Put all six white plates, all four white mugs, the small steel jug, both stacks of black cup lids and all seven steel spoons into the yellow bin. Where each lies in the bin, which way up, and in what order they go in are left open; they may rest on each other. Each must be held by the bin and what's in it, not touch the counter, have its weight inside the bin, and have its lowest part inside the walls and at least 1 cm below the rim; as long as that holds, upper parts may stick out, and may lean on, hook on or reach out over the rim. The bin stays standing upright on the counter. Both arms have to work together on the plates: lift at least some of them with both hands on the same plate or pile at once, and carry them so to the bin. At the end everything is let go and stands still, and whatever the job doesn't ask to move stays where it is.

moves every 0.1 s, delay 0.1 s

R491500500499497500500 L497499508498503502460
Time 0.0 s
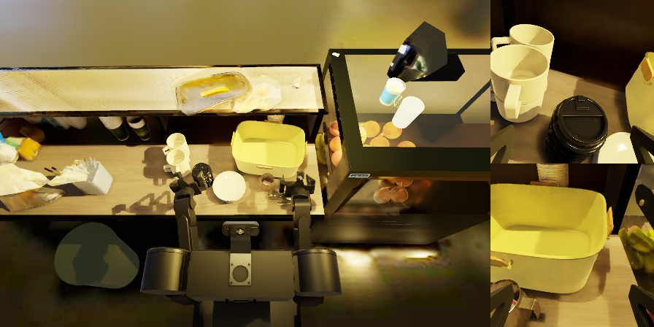C560 R552778398498535593600501502099e565791283 L439776399500534594596473510099e437792286

R481497501499494499500 L494495516496505504460
R463497502499488499500 L482489533493509508460
R449497502498483499500 L475485544491513511480
R438495503497480498500 L467484555490515514500
R434495504497479498500 L467488558487517514500
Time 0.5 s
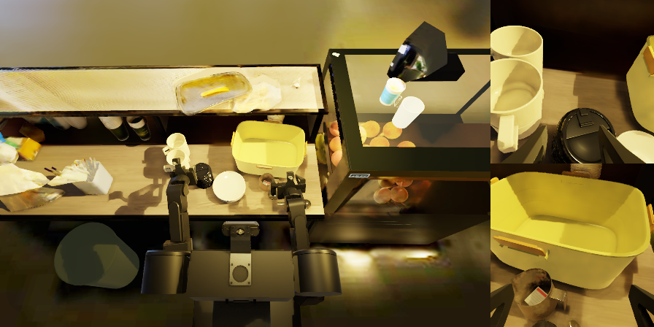C560 R535779398481542589598499522099e564791287 L435773414515549586598484492044e423785304

R430495504497478498500 L466492559485516515500
R431496504496478497500 L464492558485515514500
R429495505497478498500 L471500548487512510500
R430495507497478498500 L474506540490507508500
R431499509496477497500 L485516524493503504500
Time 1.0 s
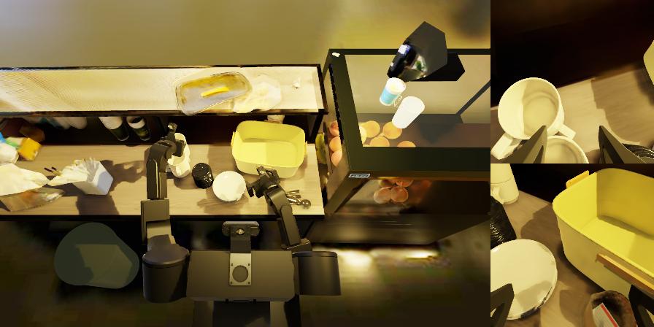C560 R503779399452550572582498557099e561789304 L425767439524569568594500466044e405766332

R433499513497477497500 L491523514496500502500
R434500515496477497500 L493516505
R435502516496477496500 L493507501
R435503516496477496500e483468563 L494500500
R437504516496477496500e482461564 L495499500
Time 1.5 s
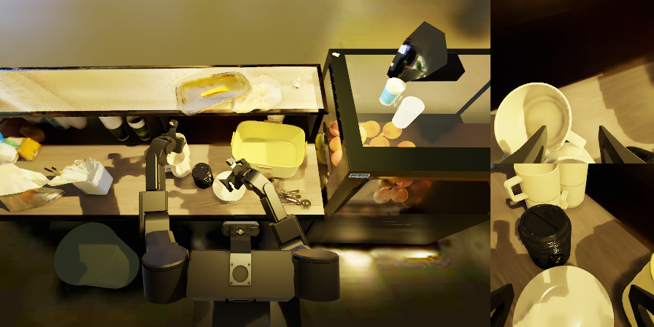C560 R471780405430556544553500585099e553780327 L424774443525572565594499466044e404762337

R447509515497481494500 L495499500
R454512513497486496500 L495500500
R467516505497492498500 L495499500
R481518503498497497500 L495499500
R491510501e500490510 L495499500
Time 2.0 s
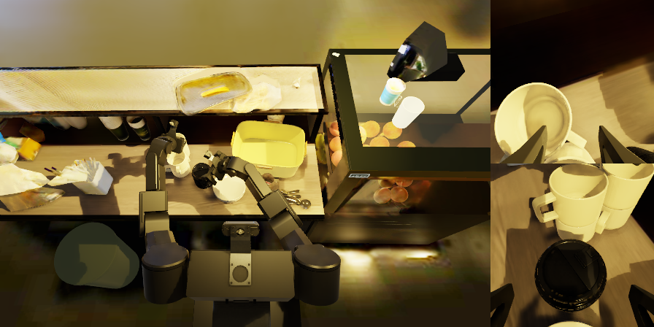C560 R453785410425561527535502594099e546768346 L424774443524572565594499466044e404762337

R494502500e502491509 L497500500
R497494501502497499500
R502495504
R502496504
R502497504
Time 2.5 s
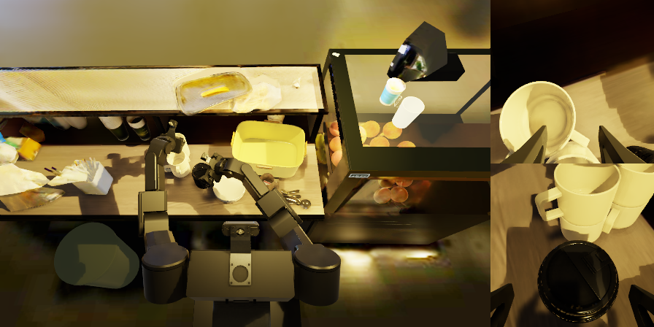C560 R451786409425562525533502594099e545767347 L423774443524572565594500466044e403761336

R502497503
hold
hold
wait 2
R495509502500501498500
R491519505499502495500
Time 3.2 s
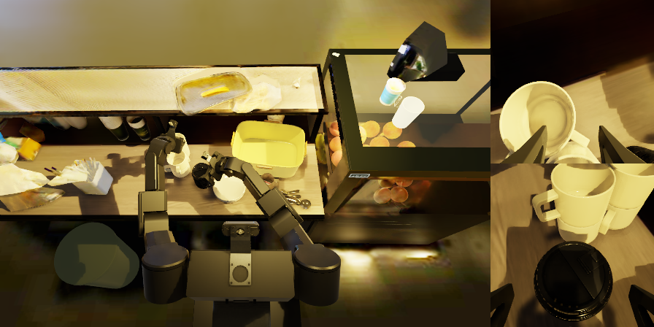C560 R451786411425561526533501594099e544765349 L423774443524572565594500466044e403761336

R485529505498501495500
R477529502
R479525500e484487510
R486522499499500497500e489488509
R493512499
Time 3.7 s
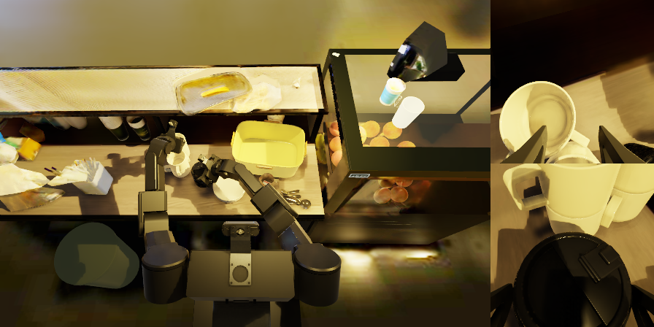C560 R446799414429565527535500594099e540762351 L423774443524572565594500466044e403761336

R494503497
R492496496500499501485
R492493496500499501485
R492492496500499501493
R492492496500499501494
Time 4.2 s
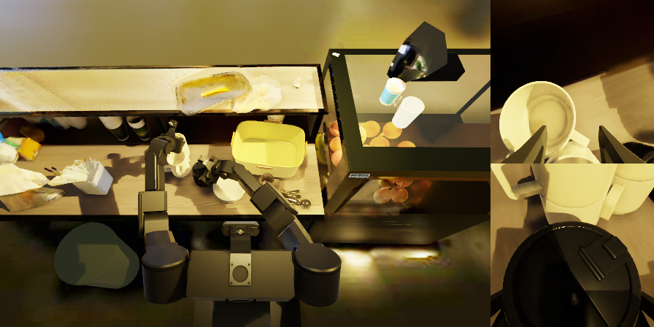C560 R447800414430567526536501593092e540760353 L423774443524572565594500466044e403761336

R492491497500499501494
R492489497501499502504e501494505
R491483497e503493506
R494478497503497500500
R498477500
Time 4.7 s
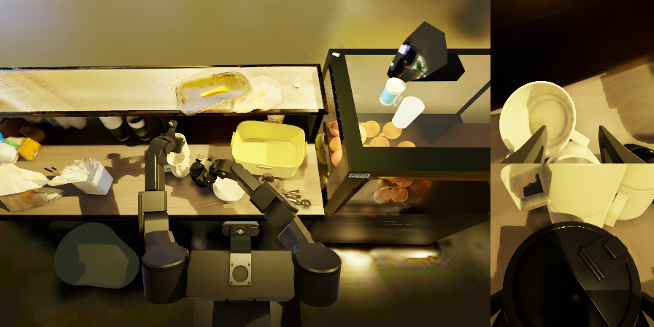C560 R445797413429566525535502594092e540759354 L423774443524572565594500466044e403761336

R498478500
R497484499
R497488501
R498492501
R498493501
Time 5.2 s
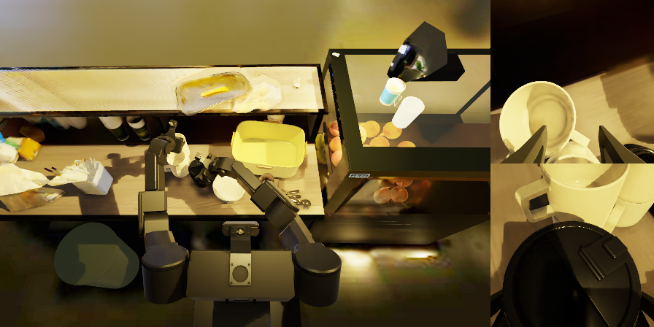C560 R445793413429566525534501594092e541758355 L423774443524572565594500466044e403761336

R498493501
R498493501
R498495500
R499497500
hold
hold
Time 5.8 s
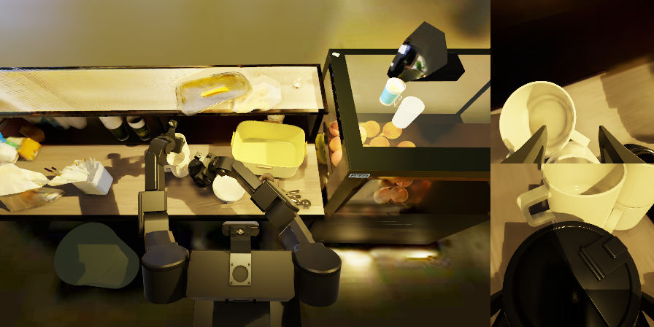C560 R444791413429565525534501594092e541758355 L423774443524572565594500466044e403761337

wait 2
R503491501500501499500 L501505504
R507483503500503499500 L503511508
R520467510501507501500 L506521513
R534460514501510501500 L510527516
R547458519501513501500 L514527514
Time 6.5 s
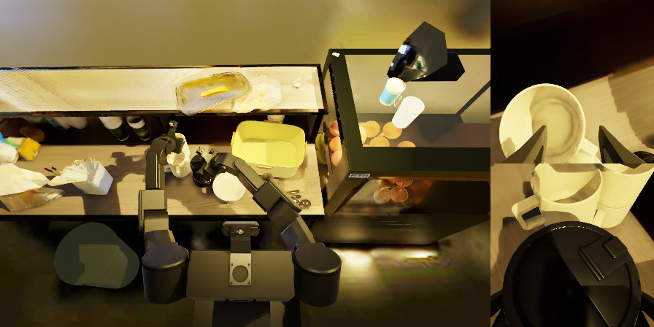C560 R453781417433567532544501590092e546759354 L421780447521571567595502467044e403760338

R552461519501514501500e535498500 L517526510497501498500
R554469521501514501500e536497499 L521519509498502497500
R559478523502513499500 L525515509499503497500
R561488527501514501500 L526509506500502497500
R562497528501514501500 L527508503499502497500
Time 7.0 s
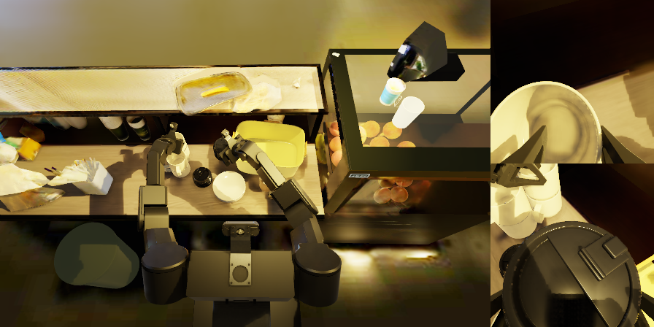C560 R478768427442567547563501577092e561758353 L419787450520572566595503469044e403758341

R562512528500515500500 L527504502499503497460
R561522527500515500500 L526502502500503497460
R558536526498515498500 L525502502500503497471
R560552525496516497500 L525500502500502497491
R558559525494515497500 L524498502500502497492
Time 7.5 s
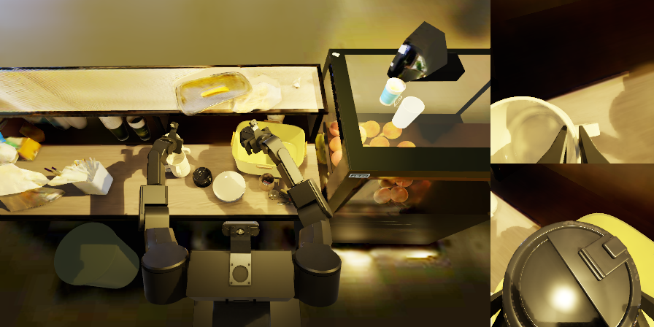C560 R509772444456563564582499557092e573757351 L419787450520573566595503469009e404758341

R557560526492515496500 L525498503500503496492
R554557529491515496500e496495506 L525496503500503496492
R551554530491515496500e491489513 L525495502500503496492
R536546525493512498500 L525488503501503496492
R517546516494506498500 L525483503501502496492
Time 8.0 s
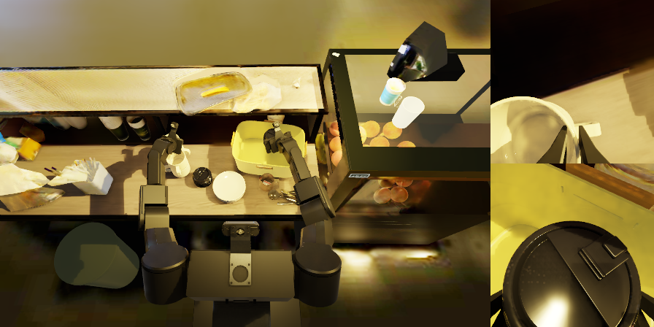C560 R536795458475570567593500536092e575755352 L419788449519575563595503468009e404758341

R504544504495502499500 L524477505503502496492
R504540497495502498500 L524473507504503496492
R502526495496501498500 L524480507503503496492
R497514496497499498500 L522484507504502496492
R492501499499498499514 L522489506503502495492
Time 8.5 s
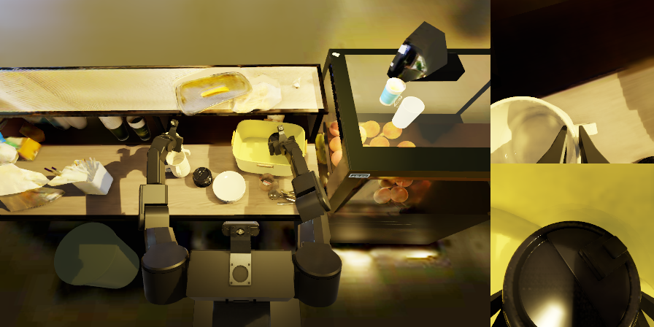C560 R539807459477573564595501532092e571752356 L420783449519575563595503468009e404757342

R492496499500499499509 L522492505502502495492
R493497499500499499507 L522493505502502496492
R492500498 L522493505502502496492
R495506496 L520494504502502497492
R496506496 L513494503502502498492
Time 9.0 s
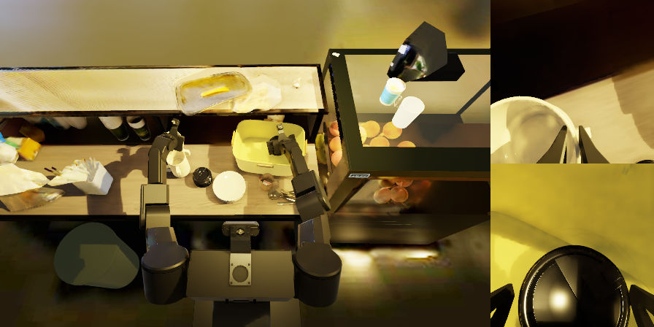C560 R538805460477573565595501532099e571751356 L424782450522574564594501467009e405758342

R496506497 L504496502
R496506497 L501498501
R497506497
R496505497
R496503498
